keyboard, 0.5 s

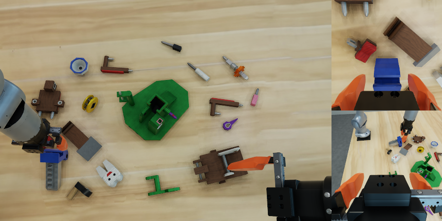R 101 447 0, -75 66 2, 5 2 100, 91. L -276 682 126, 0 99 -11, 100 0 -6, 62. Camera 756, 0 95 30, 100 0 0

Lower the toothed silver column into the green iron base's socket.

L> f5 s4 x1
